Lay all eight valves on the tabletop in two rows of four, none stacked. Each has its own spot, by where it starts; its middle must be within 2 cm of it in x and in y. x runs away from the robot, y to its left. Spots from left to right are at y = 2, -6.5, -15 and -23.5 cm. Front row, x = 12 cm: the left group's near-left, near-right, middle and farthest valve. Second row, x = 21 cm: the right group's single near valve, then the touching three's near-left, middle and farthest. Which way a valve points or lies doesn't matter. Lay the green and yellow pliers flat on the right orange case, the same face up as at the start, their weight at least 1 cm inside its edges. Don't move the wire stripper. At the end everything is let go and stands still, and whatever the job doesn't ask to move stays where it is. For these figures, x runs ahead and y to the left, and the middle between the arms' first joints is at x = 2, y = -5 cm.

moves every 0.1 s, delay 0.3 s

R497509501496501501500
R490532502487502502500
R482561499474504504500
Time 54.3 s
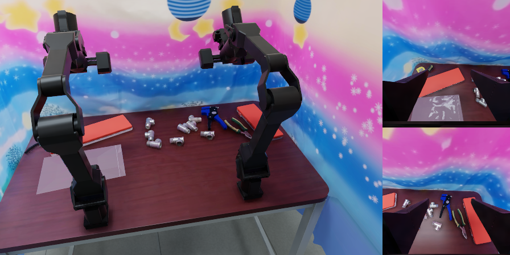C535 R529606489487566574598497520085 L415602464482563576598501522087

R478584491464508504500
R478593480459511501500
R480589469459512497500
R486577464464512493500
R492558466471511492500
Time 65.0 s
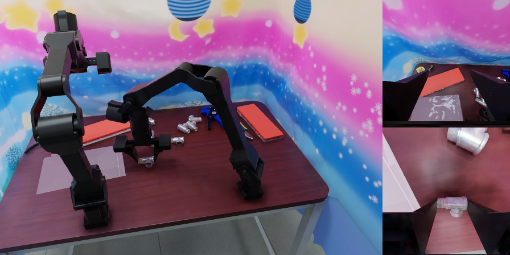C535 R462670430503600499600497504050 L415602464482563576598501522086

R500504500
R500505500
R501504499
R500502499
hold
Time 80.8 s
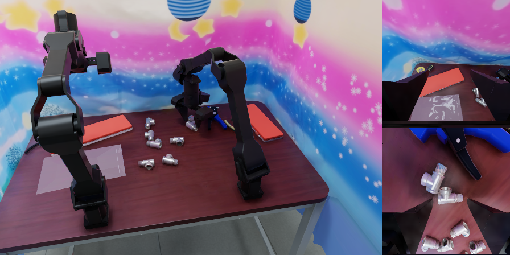C535 R502669485502600497568497427069 L415602464482563576598501522086

R500505500
R499505500500499500500
R500504500
R500504499
R500504500500499500500
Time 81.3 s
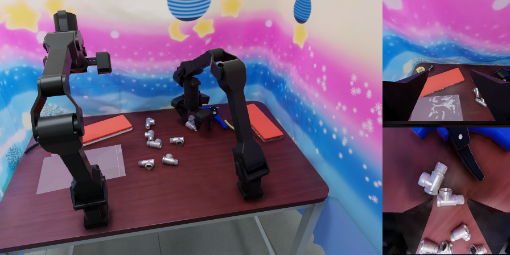C535 R502671485501600497569497428069 L415602464482563576598501522086

R500505500
R500503500
hold
hold
hold
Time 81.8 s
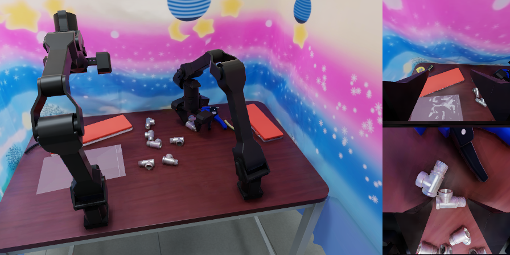C535 R502673485502600497570497429069 L415602464482563576598501522086

R500500500500500500460
R500500500500500500460
R500500501500500500460
R500500500500500500460
R499499501501500500460
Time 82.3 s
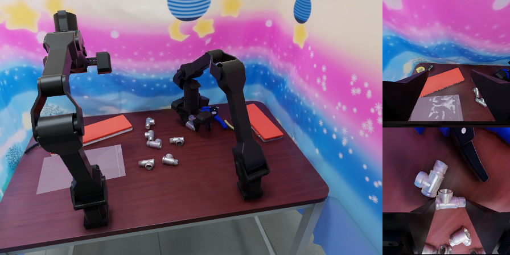C535 R502673485502600497570497429053 L415602464482563576598501522086

R500500500500500500460
R500494500
R500488500
R500484500
R500484500
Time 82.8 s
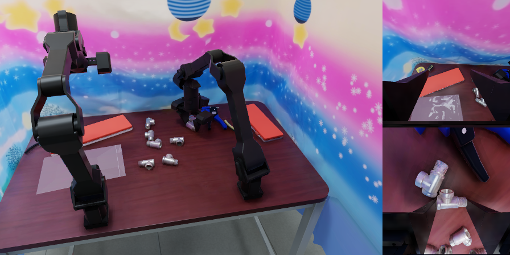C535 R502673485502600497570497429051 L415602464482563576598501522086

R500484501
R500486500
R500492500
hold
hold
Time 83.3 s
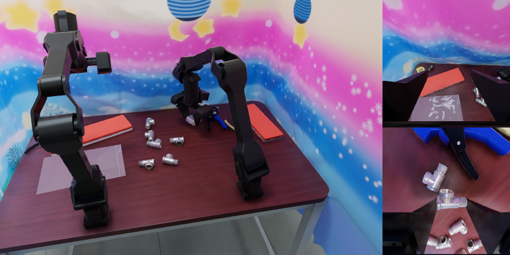C535 R502666485502600497570496429051 L415602464482563576598501522086

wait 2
R498500496500499500490
R496499485500495500490
R492497471500490500490
R491496459500486500490
R493498450500482500490
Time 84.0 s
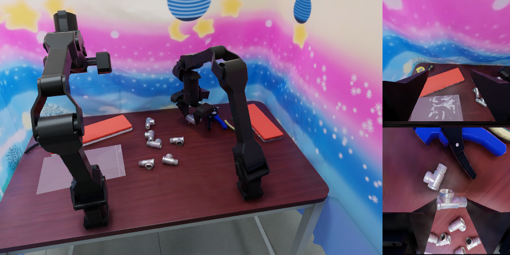C535 R502664484502600497571497429051 L415602464482563576598501522086

R497500443500481500490
R501503440500480500490
R506505443500480500490
R510508448500482500490
R511509456500484500490
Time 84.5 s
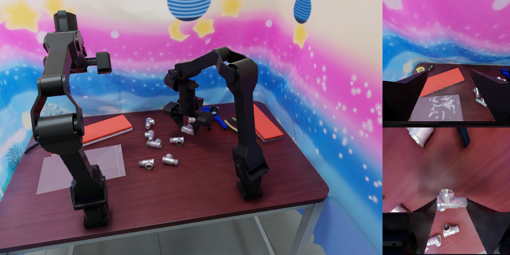C535 R499663461502600498588497452051 L415602464482563576598501522086

R510508467500487500490
R508505481500493500490
R504503492
R501501498
hold
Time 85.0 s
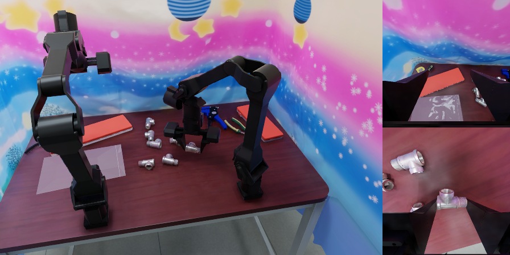C535 R503666439503600498597497478051 L415602464482563576598501522086

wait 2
R500503500
R500505500
R500506500
R500505500
R501505499
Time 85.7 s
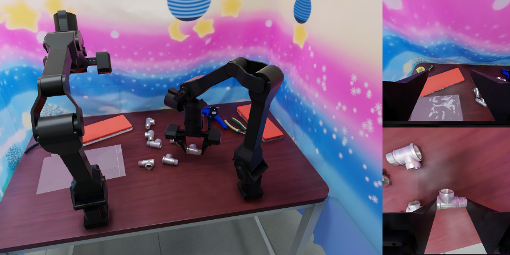C535 R504667438502600498598497479051 L415602464482563576598501522086

R501505500
R500505500
R500505500
R500505499
R501505500
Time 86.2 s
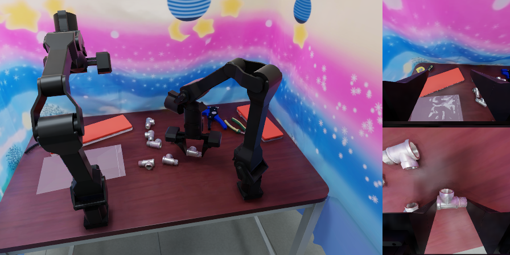C535 R504669438502600498598497479051 L415602464482563576598501522086

R500505500
R500505499
R500505499
R501504500
R501502500
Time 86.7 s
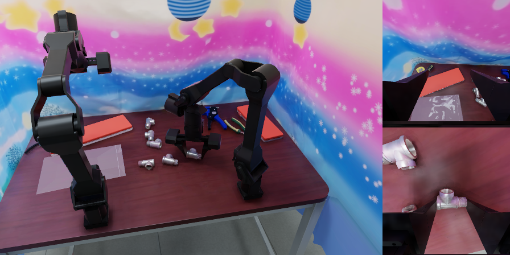C535 R504672438502600498598497479051 L415602464482563576598501522086

hold
hold
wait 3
R500500500500500500520
R500499500500500500520
R500493500500500500520
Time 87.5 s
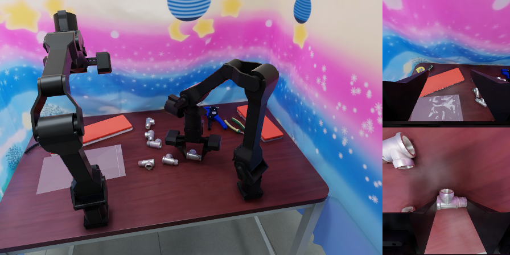C535 R504673438502600498598497479051 L415602464482563576598501522086

R500488499
R500484501
R499484501
R499486501
R500493500
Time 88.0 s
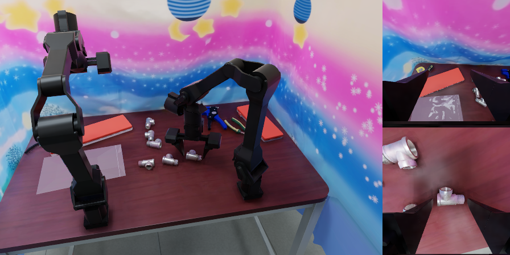C535 R504670438503600498598497479070 L415602464482563576598501522086

R500497501
hold
hold
hold
R499499503
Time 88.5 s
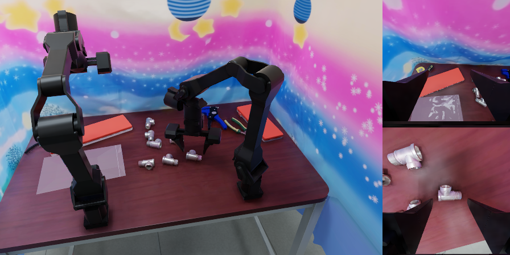C535 R504666438503600498598497479070 L415602464482563576598501522086

R496496511500497500500
R492493522500494500500
R489491533500491500500
R489491542500489500500
R491492550500487500500
R494493557500486500500
R497496560500486500500
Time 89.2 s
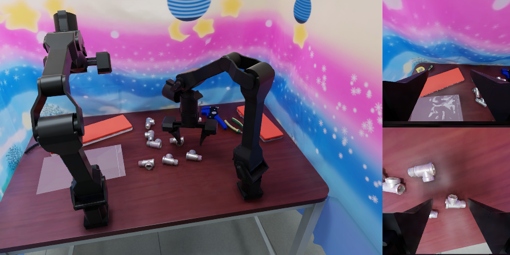C535 R500663448502600498599498487070 L415602464482563576598501522086

R503499560500486500500
R508502559500485500500
R512505554499486500500
R514506548500488500500
R514506539500490500500
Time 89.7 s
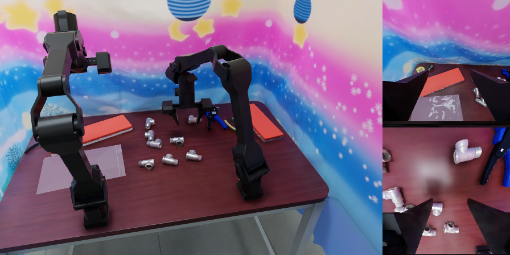C535 R499661477502600498599498511070 L415602464482563576598501522086

R512506528500492500500
R507504516500495500500
R503502506
hold
hold
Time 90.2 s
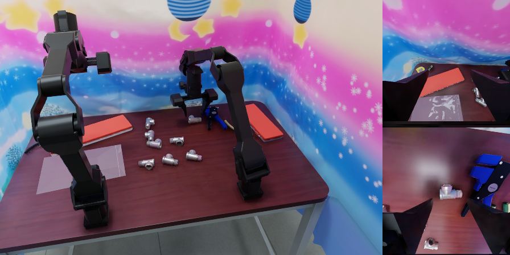C535 R506664497502600498596499529070 L415602464482563576598501522086

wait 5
R500503500
R500506500
R500508499
R500508499
R500506500499499500500
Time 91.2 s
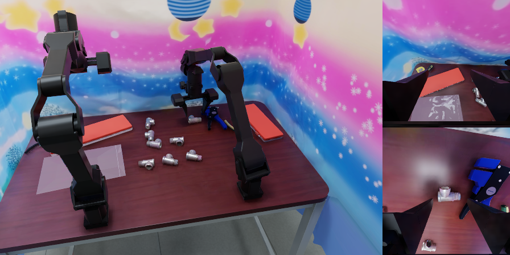C535 R506665498502600498596499529070 L415602464482563576598501522086

R500506500
R500505500
R499505499
R499505499
R500505500500499500500
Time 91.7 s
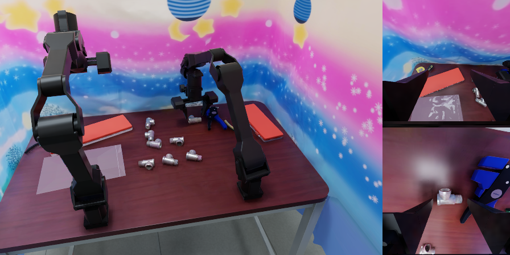C535 R506668498502600497595499530070 L415602464482563576598501522086

R500505500
R500505500
R500505499
R500504499500499500500
R500505499
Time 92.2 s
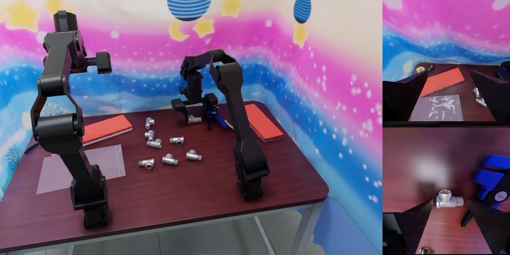C535 R506671498502600497595499531070 L415602464482563576598501522086

R499505500
R500502500
hold
hold
hold
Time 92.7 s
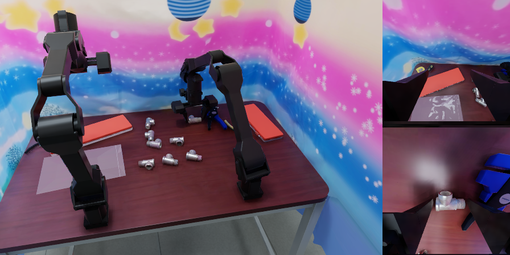C535 R506673498502600497595499532070 L415602464482563576598501522086

R500500500500500500460
R500500500500500500460
R500500500500500500460
R500500500500500500460
R500500500500500500460
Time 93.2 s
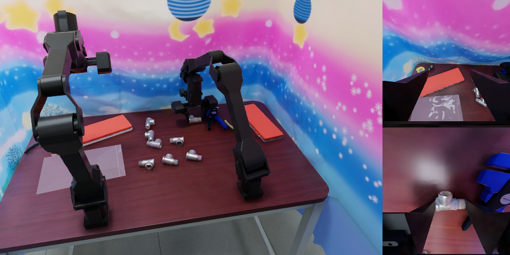C535 R506673498502600497595499532053 L415602464482563576598501522086

R501500500500500500460
R500494501
R499488500
R500485500
R500485500
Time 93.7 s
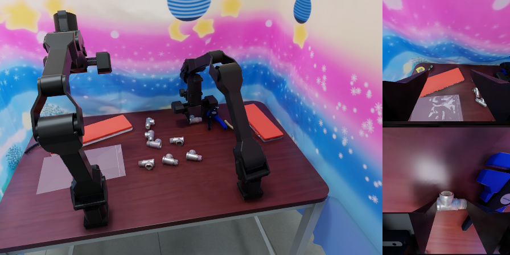C535 R506673498502600497595499532050 L415602464482563576598501522086

R499485500
R500486500
R500492500
hold
hold
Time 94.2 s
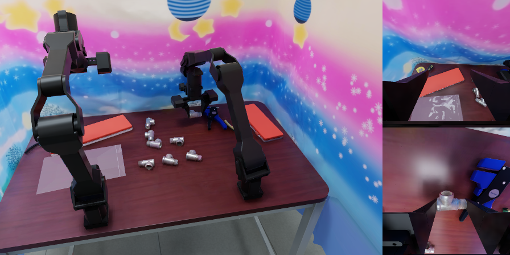C535 R506666498502600497595499532050 L415602464482563576598501522086

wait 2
R500500499
R502499493500498500490
R504497486500496500490
R506495480500495499490
R508496474500494500490
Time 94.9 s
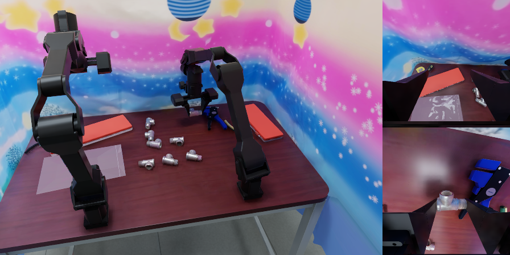C535 R506665497502600497595499532050 L415602464482563576598501522086

R510496468500492500490
R512497463500491500490
R514500459500491500490
R515503456500490500490
R516505455500490500490
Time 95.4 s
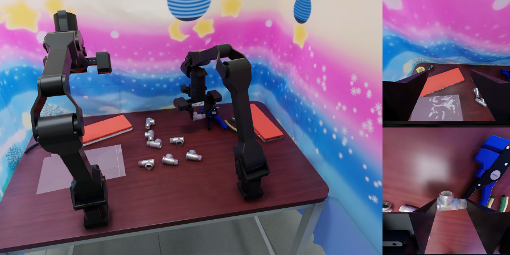C535 R510662485502600497591499542050 L415602464482563576598501522086

R518508454500490500490
R518511454500491500490
R517513456500491500490
R516513461500492500490
R515513466500492500490
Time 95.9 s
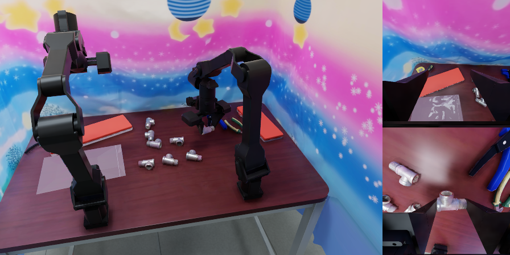C535 R518663463502600498582499557050 L415602464482563576598501522086

R512512472500494500490
R509510479500496500490
R506506487
R503503495
hold
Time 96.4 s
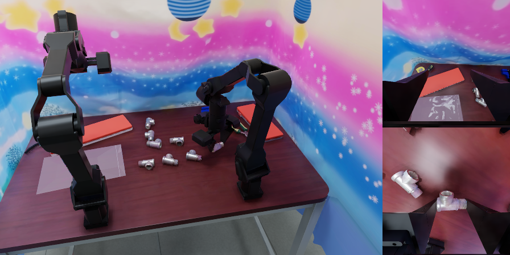C535 R526669445502600498574500567050 L415602464482563576598501522086

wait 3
R500502499
R500503500
R500505500
R500505500
R500505499
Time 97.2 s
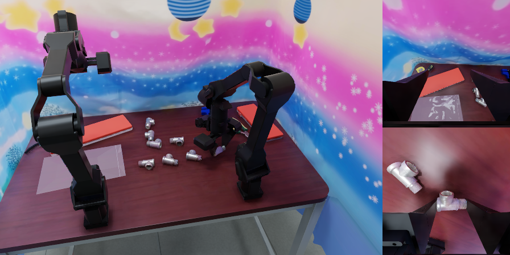C535 R526670443502600498574500567050 L415602464482563576598501522086

R500505500
R500504500
hold
hold
hold
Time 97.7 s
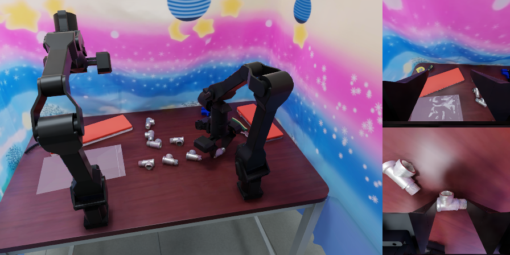C535 R526672443502600498574500567050 L415602464482563576598501522086

hold
R500500500500499500519
R499499500500499500519
R500493500500500500518
R499487501
R499484501
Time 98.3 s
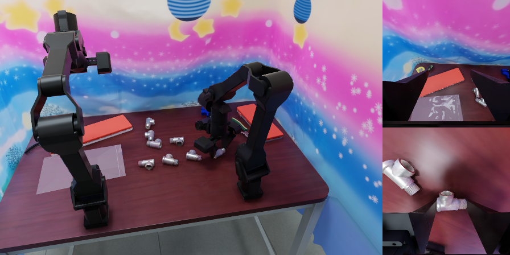C535 R526673443502600498574500568059 L415602464482563576598501522086

R500485500
R500487501
R500493500
R500498500
hold
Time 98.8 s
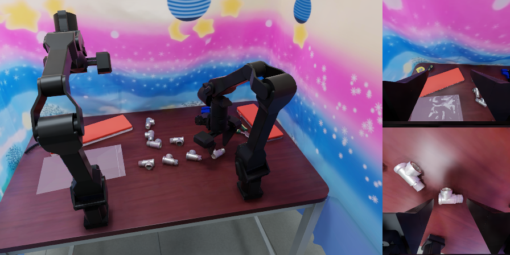C535 R526667443502600498574500568067 L415602464482563576598501522086

hold
R500498503
R499496510500501500500
R498492521500503500500
R498490532500505500500
R499488540500506500500
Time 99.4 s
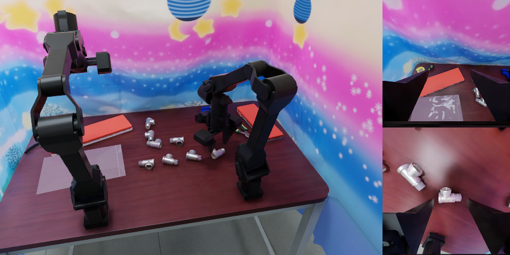C535 R526665444502600498574499567067 L415602464482563576598501522086

R501489547500507500500
R504491553500508500500
R508494557500509500500
R512496557500509499500
R516501555500509500500
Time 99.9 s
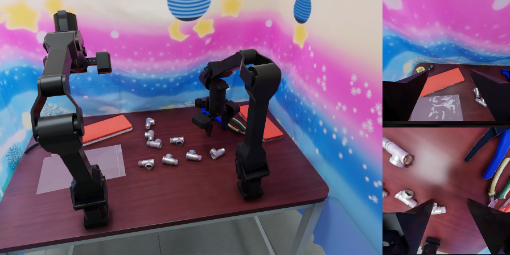C535 R526661463502600498580500559067 L415602464482563576598501522086

R519503553500508500500
R521507547500508500500
R521508540500507500500
R519508531499505500500
R515507523499504500500
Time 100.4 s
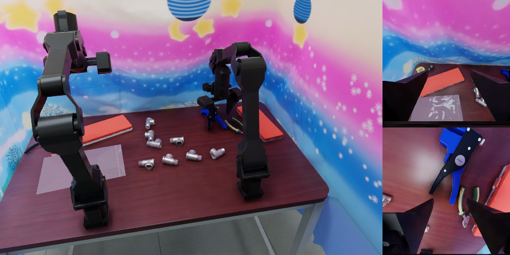C535 R533661491502600498589500546067 L415602464482563576598501522086

R509504513
R503502505
hold
hold
hold
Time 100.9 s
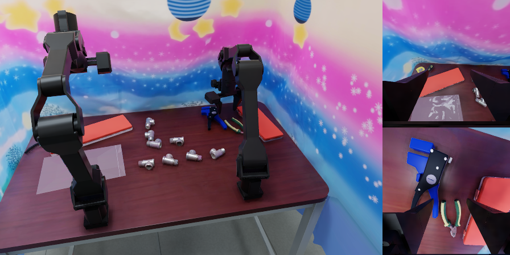C535 R540665503501600497592500539067 L415602464482563576598501522086

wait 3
R500501500501500500468
R500502500500500500468
R500501500500500500481
R500501501
R500504499
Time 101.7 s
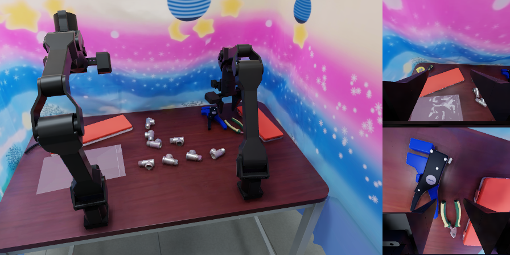C535 R540665503501600497592500539043 L415602464482563576598501522086

R500507500
R500508500
R500507500
R500506500500501500500
R501505501
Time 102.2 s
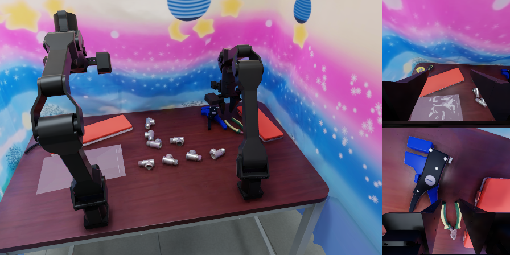C535 R540667503501600497592500539033 L415602464482563576598501522086

R501506500
R501506500
R500505500
R500505500500501500500
R500505500
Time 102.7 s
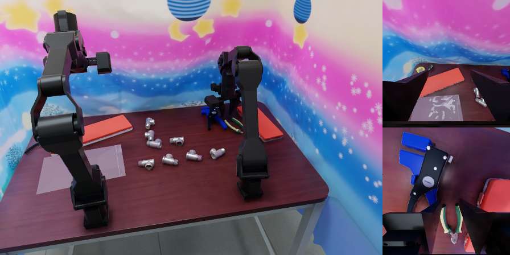C535 R540669503501600497592500539033 L415602464482563576598501522086

R500505500
R500505500
R500505500
R500505500
R500505500500501500500
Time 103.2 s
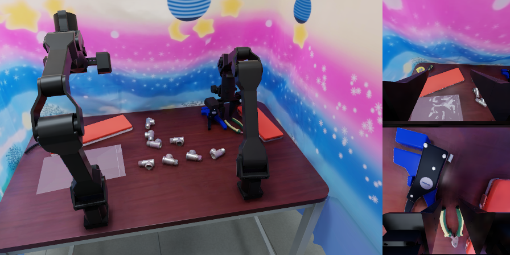C535 R540672503501600497592500538033 L415602464482563576598501522086

R500504500
hold
hold
hold
hold
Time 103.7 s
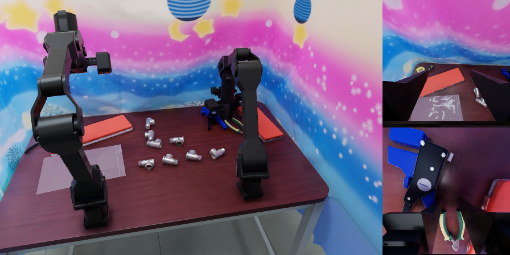C535 R540673503501600497593500538033 L415602464482563576598501522086

R501500500500500500467
R501500500500500500467
R500500500500500500482
hold
hold
hold
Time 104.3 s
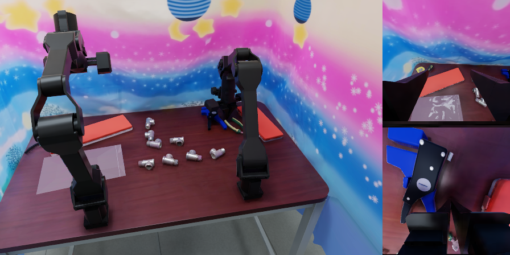C535 R540674503501600497593500537000 L415602464482563576598501522086

R500494499
R500488500
R499485500
R500485500
R500484501
R500484500
R499490499
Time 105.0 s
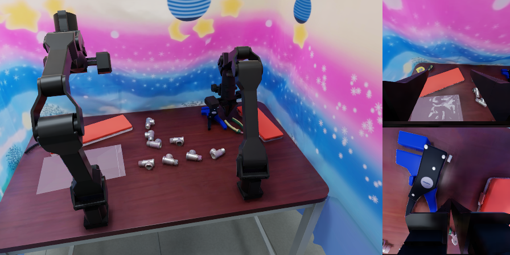C535 R540669503501600497593500537000 L415602464482563576598501522086

R499495500
hold
hold
hold
hold
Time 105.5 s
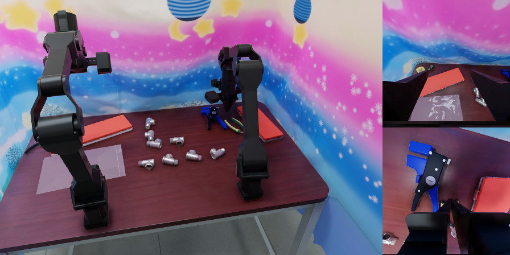C535 R540664503501600497593500537000 L415602464482563576598501522086

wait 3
R503501494499500500536
R506501490500500500536
R507501487500499500528
R508500487500499500507
R508500487
R507500487500499500500
R507500488
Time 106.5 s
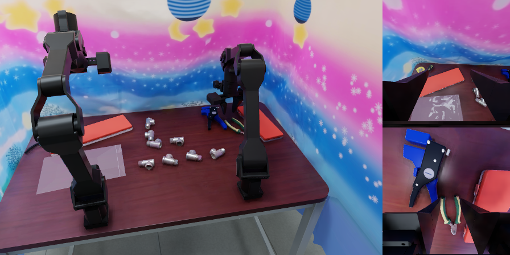C535 R542664499501600497593500538038 L415602464482563576598501522086

R505500491
R505500490500499500500
R506500489
R507501487501498500500
R508500487
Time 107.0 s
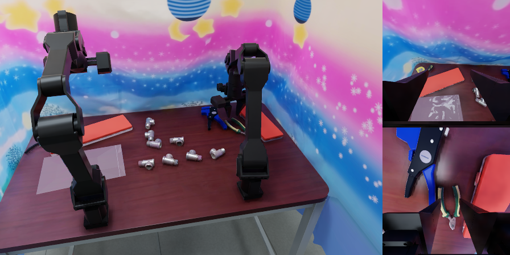C535 R546664493501600496592500539036 L415602464482563576598501522086

R508500487
R507500487500499500500
R506501487
R505500491
R505500491500499500500
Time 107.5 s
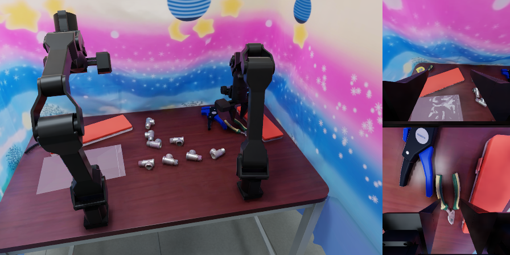C535 R549664487501600497591500540036 L415602464482563576598501522086

R505500491
R505501491
R504501492499499500500
R504500493
R504500494
